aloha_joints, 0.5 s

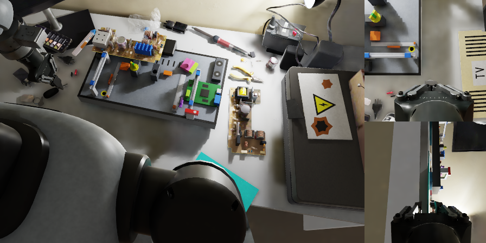R joints -128 65 33 70 -86 13 79, 62 -333 2, 95 31 -6, 6 1 100, 28. L joints 109 53 -38 -123 -64 18 25, 317 220 150, -1 -16 -99, -100 5 0, 0. Camera -36 -206 865, 39 7 -92, 17 -99 0
[1.896, 0.923, -0.662, -2.153, -1.113, 0.314, 0.437, 0.00, -2.228, 1.132, 0.570, 1.217, -1.504, 0.228, 1.382, 0.27]

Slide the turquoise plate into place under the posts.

[1.896, 0.923, -0.662, -2.153, -1.113, 0.314, 0.437, 0.00, -2.228, 1.135, 0.574, 1.220, -1.509, 0.225, 1.381, 0.00]
